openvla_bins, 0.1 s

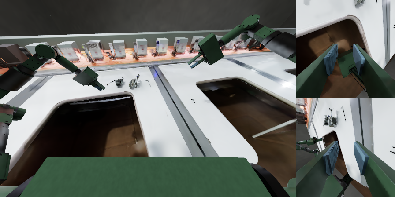R 283 -223 541, -68 48 55, 73 50 47, 30. L -336 -74 598, 50 53 69, 85 -15 -50, 31. Base. Head 0 46. Camera 1283, 0 -69 -72

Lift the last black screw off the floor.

128 128 128 128 128 128 89 128 128 128 128 128 128 90 125 126 128 128 128
